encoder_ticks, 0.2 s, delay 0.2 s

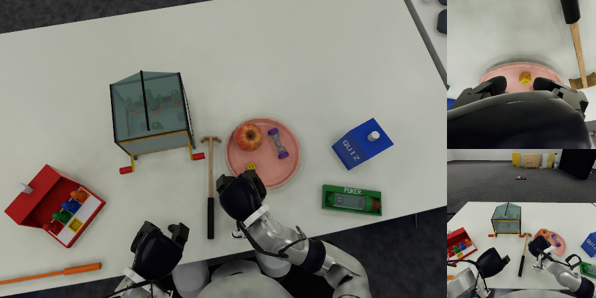R joints -9 -29 50 -25 -101 10 36, 293 -61 69, 40 -31 -86, 63 77 1, 36, tips -20 61 131, -21 103 125, -47 35 52. L joints 24 24 15 -42 76 -58 -15, 217 145 81, 45 13 -88, 39 -92 6, 39, tips 21 60 133, 18 102 131, 49 36 55. Camera 181 6 755, 30 -5 -95, -18 -98 0
1940,1721,2611,1766,903,2164,2461,36,-20,61,131,-21,103,125,-47,35,52,2319,2324,2221,1566,2916,1390,1872,39,21,60,133,18,102,131,49,36,55

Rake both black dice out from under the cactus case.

1941,1718,2612,1767,906,2165,2459,43,-20,62,131,-21,102,125,-47,35,52,2188,2295,2054,1614,2990,1314,1909,45,21,61,133,18,101,131,49,36,55
